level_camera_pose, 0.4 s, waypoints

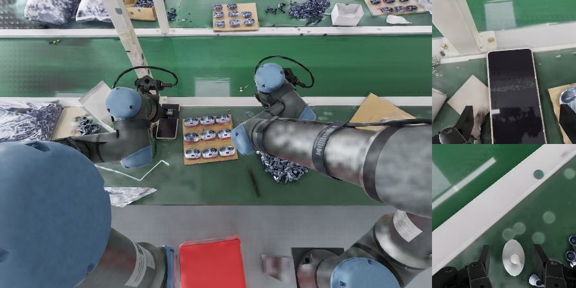R 216 711 504, 27 91 32, 76 0 -65, 49. L -209 676 456, 5 87 49, 99 0 -10, 87. Camera 759, -1 90 44, 100 1 0
R554678376527591532576500435049 L448669364505587549599500490087

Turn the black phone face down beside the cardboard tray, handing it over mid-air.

R551669373506594533577516438048 L449678369502587550600499497088
